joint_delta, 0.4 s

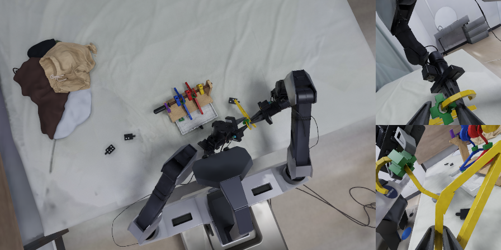R joints -17 133 -66 50 58 -108, 255 -273 110, -15 88 -44, 86 -11 -50, 9. L joints -62 139 -78 -47 -9 50, 254 -218 191, 20 -92 -34, -89 -3 -46, 30. Camera 173 82 1302, 14 -5 -99, -34 -94 0

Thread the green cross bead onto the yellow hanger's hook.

R524483469526507415491 L500500500501500500470
